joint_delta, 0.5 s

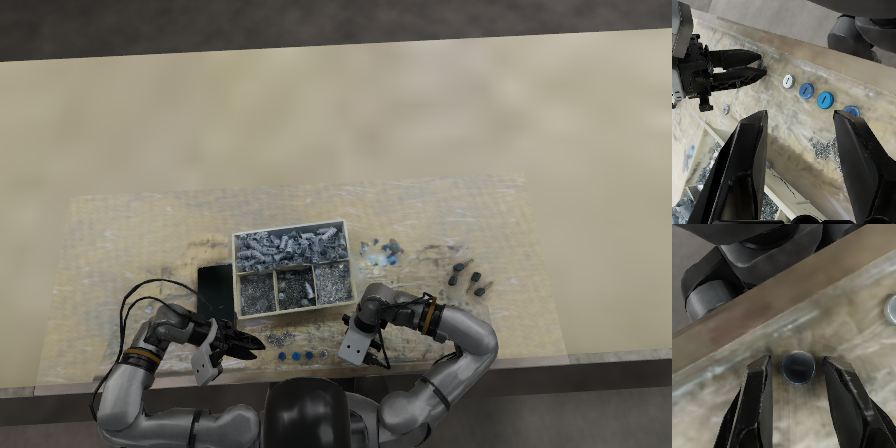R joints -71 -67 70 -27 28 -4 80, 135 -69 12, -47 27 -84, 50 86 0, 25. L joints -85 100 -95 -9 -56 -73 -78, 144 122 104, -31 -80 -51, -40 60 -69, 31. Camera 76 -38 951, 35 -1 -94, -7 -100 -1

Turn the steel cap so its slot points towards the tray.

R474496533505510488483484 L500500500500500500500501
